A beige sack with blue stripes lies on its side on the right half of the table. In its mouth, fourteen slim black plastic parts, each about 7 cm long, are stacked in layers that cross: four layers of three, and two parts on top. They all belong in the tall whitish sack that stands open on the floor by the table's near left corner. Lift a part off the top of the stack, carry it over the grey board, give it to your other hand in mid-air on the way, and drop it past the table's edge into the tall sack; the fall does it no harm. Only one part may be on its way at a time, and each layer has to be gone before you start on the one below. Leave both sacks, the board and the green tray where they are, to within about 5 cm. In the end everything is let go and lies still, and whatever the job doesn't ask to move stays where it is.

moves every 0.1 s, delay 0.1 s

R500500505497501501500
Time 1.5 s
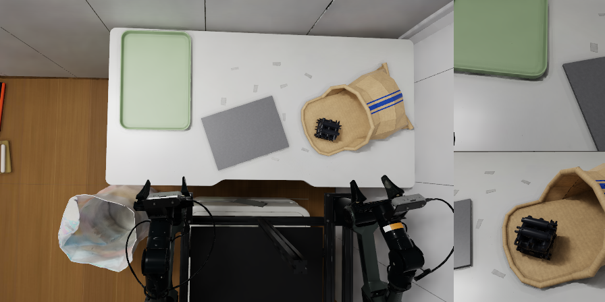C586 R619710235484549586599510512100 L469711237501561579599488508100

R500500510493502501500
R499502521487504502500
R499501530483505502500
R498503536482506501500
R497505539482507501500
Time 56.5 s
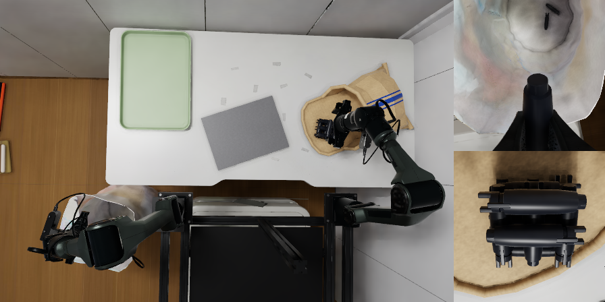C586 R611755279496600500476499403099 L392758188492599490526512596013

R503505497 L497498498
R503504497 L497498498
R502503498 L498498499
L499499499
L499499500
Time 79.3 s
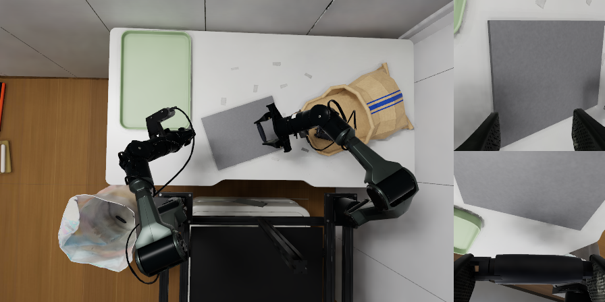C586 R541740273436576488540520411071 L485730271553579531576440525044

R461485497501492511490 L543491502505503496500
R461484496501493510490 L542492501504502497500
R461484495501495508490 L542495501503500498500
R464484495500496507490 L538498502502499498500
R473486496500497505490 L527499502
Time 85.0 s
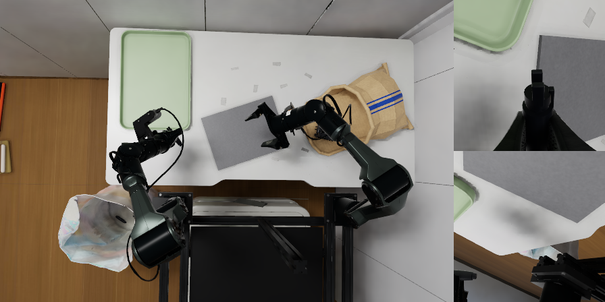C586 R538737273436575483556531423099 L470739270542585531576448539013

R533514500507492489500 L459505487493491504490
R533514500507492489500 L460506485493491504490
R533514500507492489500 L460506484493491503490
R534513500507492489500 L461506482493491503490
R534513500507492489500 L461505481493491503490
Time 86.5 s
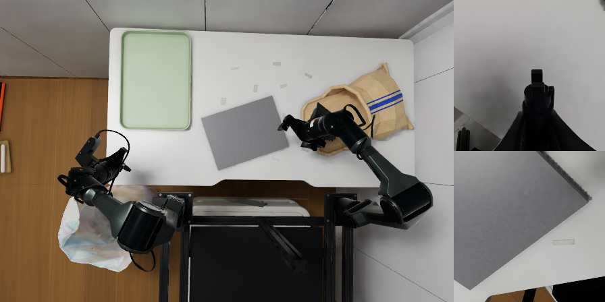C586 R573745270472596494584522450099 L423748245514598516561478576013

R533511505508492490500 L469506466493490506490
R533511505508492489500 L470506464493490506490
R532511505508492489500 L471506463494490505490
R532511505508492489500 L472506463494490505490
R532511505509492490500 L473506462494490506490
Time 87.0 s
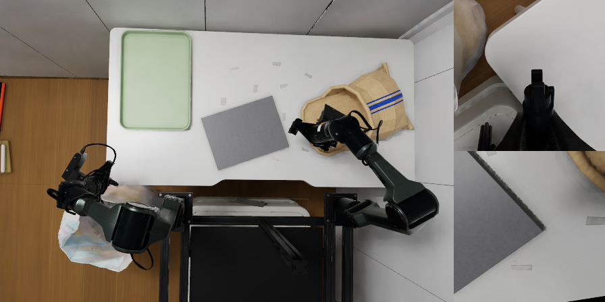C586 R584748270483599500590515459099 L412751232506599508552490585013

R532512505509492490500 L474506461494490506490
R532512505509492490500 L476506459493490506490
R531512505508492489500 L477505459493490506490
R531512505508492489500 L478505458493490506490
R530513505508492490500 L479505457494490506490
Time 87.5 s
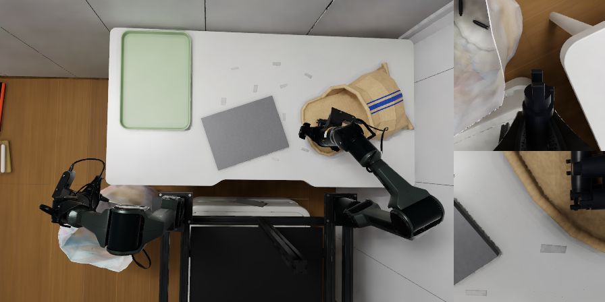C586 R593751270494599508594509468099 L404753218498600500542500591013

R530514506508493491500 L480505457494491505490
R529514506507494492500 L481505457494491505490
R527514505506495493500 L483504457495492505490
R524512505505495494500 L485504460496494504490
R519510505503496495500 L489502469497496503490
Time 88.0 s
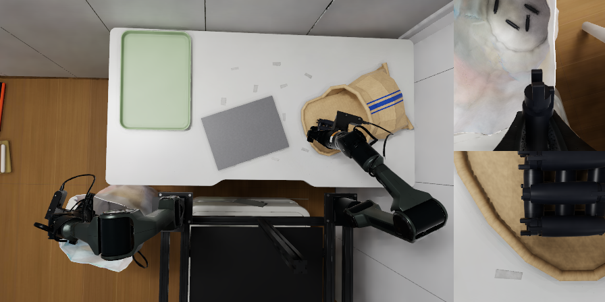C586 R605756270503599516597501475099 L396756201492599492530510595013

R515508504502497497500 L491502474498498502490
R512507504502497498500 L492502477
R511507503501497498500 L493501478
R510506502501497497500 L493501481499499501490
R509506502501497497500 L494500484
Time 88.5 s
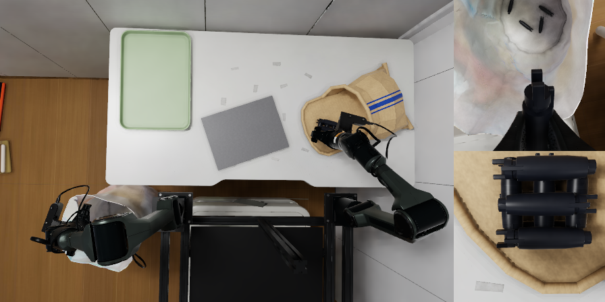C586 R608758271504598517597501475099 L393757193492599490528512595013

R507505502501497498500 L496500488
R507505502501497498500 L496500488
R507505502501497498500 L496500488
R507506502500497498500 L495500487
R507506502500497498500 L495500487
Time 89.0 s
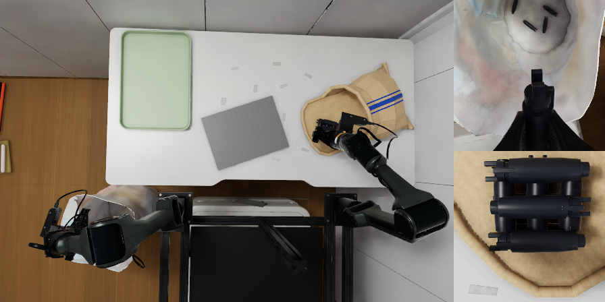C586 R609758271504598518597500475099 L392757190492599490528512595013

R506505502500497498500 L497500490
R505505501500497498500 L498500493
R505505501500497498500 L498499495
R505505501500497498500 L498499495
R505505501500497498500 L498499495
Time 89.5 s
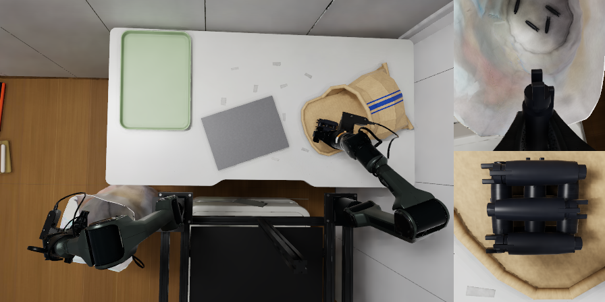C586 R610758271504598518597500476099 L392758188491599490528512595013

R504504500 L499500495
R502504500 L499500496
R501503500 L499500498
hold
hold
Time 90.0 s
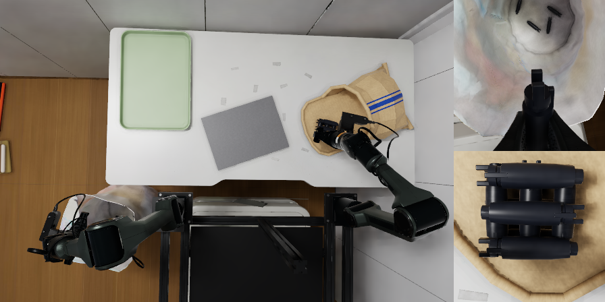C586 R611759271505598518598499478099 L392758187491599489528513595013

hold
hold
R500503500 L500500500500499501533
R500507501 L500500500500499501533
R500511502 L500500500500499500524
R500512503 L501500501500500500505
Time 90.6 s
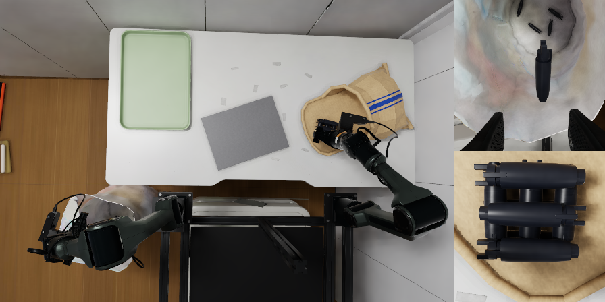C586 R611761271505598518598498479099 L391758187490599489527513595044

R500511503
R500510503
R500508502
R500508502
R500508502
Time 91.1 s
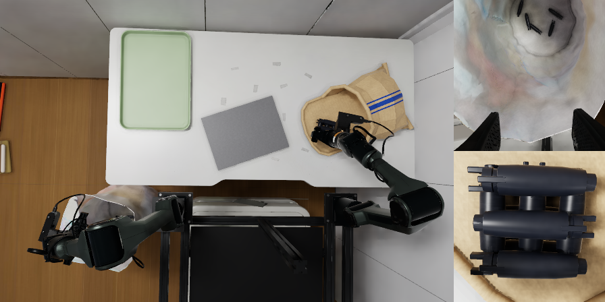C586 R611765272505598518598498480099 L391758187490599489527513595044

R500507501
R500504501
hold
hold
hold
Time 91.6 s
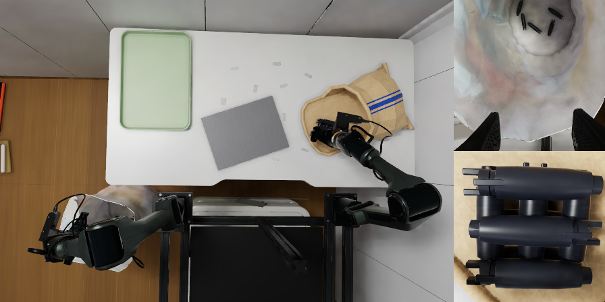C586 R611768273505598518598498480099 L391758187490599489527513595044

hold
R500500500500501500460 L502498507
R500500500500501500460 L504497514
R500500500500501500460 L507495526501501499500
R500500500500500500460 L509494535501503498500
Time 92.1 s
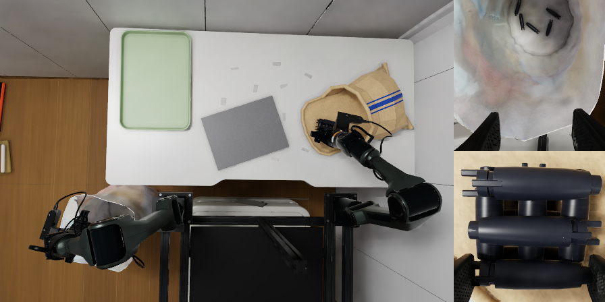C586 R611768273505598518598499478071 L392757191490599490527513595044

R500500500500500500460 L512493539503504497500
R500500500500500500460 L514493541503505496500
R500496500 L516493541505506495500
R500492500 L517493542506506494500
R499483500 L519493541506507494500
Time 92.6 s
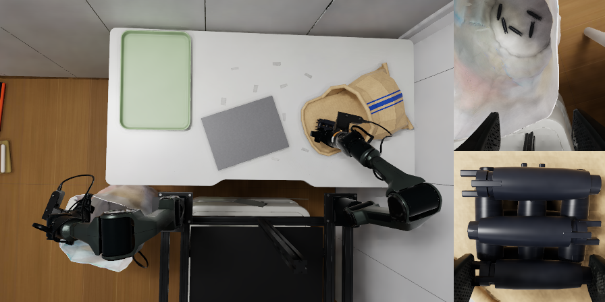C586 R611768273505598518598499478071 L396754205491599494534509594044

R498474501 L520493541506508493500
R492469502500501501490 L521492540507509493500
R486468502500501502490 L522492540507510493500
R478471501498502504490 L523492540507510493500
R474474500497503506490 L525492539507510493500
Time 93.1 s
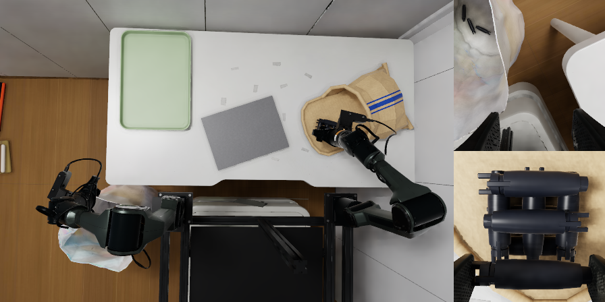C586 R610759273506598517597498477071 L403750222498600503544498590044

R470479500496504508490 L526492538507510493500
R468482499495505509490 L527491537507510493500
R466484499494506510490 L529491536507510493500
R465487498493506510490 L530491536506510493500
R465490497492507510490 L532491534506510493500
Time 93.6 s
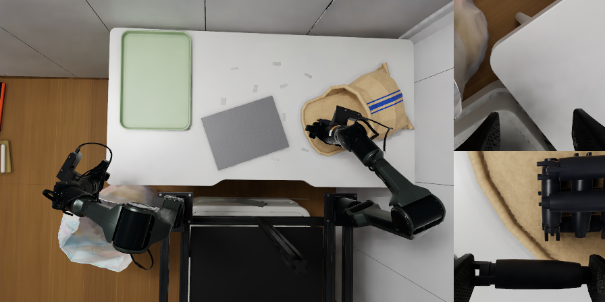C586 R599753273497599512595506471071 L412747237506599512554487583044

R465491497491507511490 L533491533507510493500
R465490497491507511490 L534491531507510493500
R464489497492507511490 L535491531507510493500
R464489497492507511490 L536490529507510493500
R464489497492507511490 L537490528507510493500
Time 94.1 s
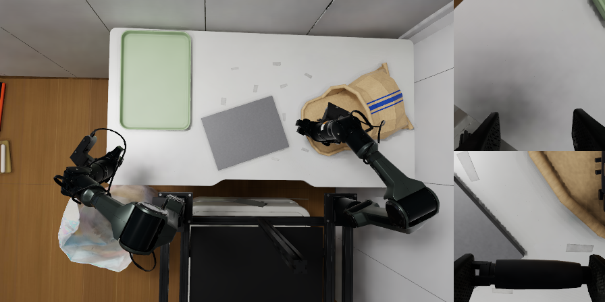C586 R586750273485599502591515461071 L425743250515597519563476574044

R464489497491507511490 L539490526506510493500
R463489497491507511490 L540490525506511493500
R463489497491507511490 L541490523506510493500
R463488496491507511490 L542490521507510493500
R464488496492507511490 L543490519507510493500
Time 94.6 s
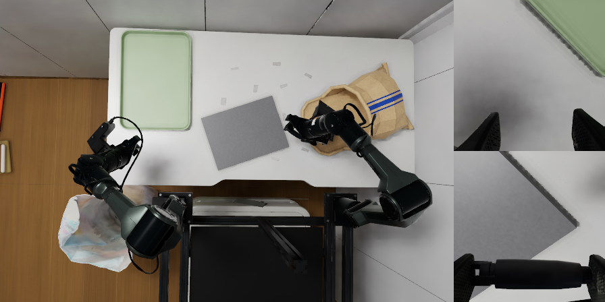C586 R572748273470595494583523449071 L441739261525593525571464561044

R463487496492507511490 L543490518507510493500
R463487497492507511490 L544489516507510493500
R463487497491507511490 L545489514506511493500
R463487497491507512490 L545489512506511493500
R463486496491507512490 L545490511506511493500
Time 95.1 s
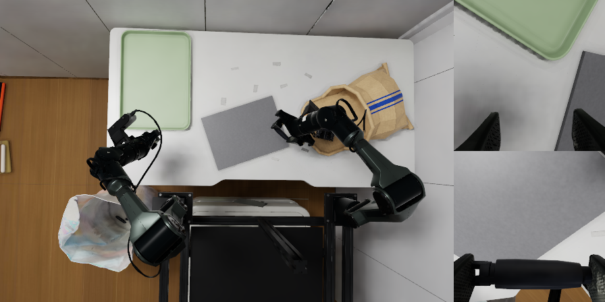C586 R560745273459590489575527439071 L456736267534589529574455549044

R463486496491506512490 L546490510507510493500
R463485496492506512490 L546490509507510493500
R463485497492506512490 L545490508507510494500
R463485497492506512490 L544490507507510494500
R463485498492507512490 L544490506507509495500
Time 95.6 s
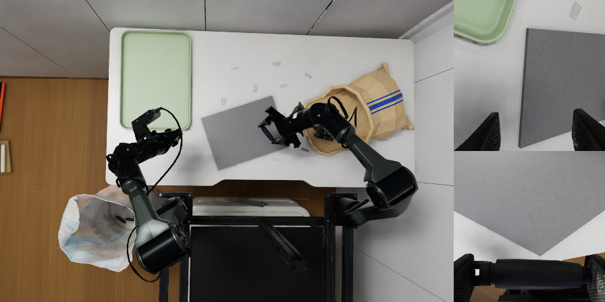C586 R546743272444582484563529428071 L476732270547583531576444533044

R463485498492507512490 L544491505507509494500
R462485499492507512490 L543491504506507495500
R462484500493507512490 L543491503506506495500
R462484500494507510490 L543491502505505496500
R463483500495506509490 L543491502503504497500
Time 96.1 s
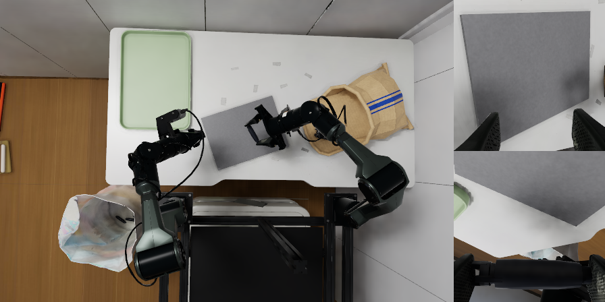C586 R533740272433572482552528420071 L494729270556577531576438519044

R463483500496504508490 L543494502502502498500
R465484500497503507490 L540497503
R474487501498502505490 L528498504
R478488501499502504490 L521503505
R480488500500501503490 L518507506
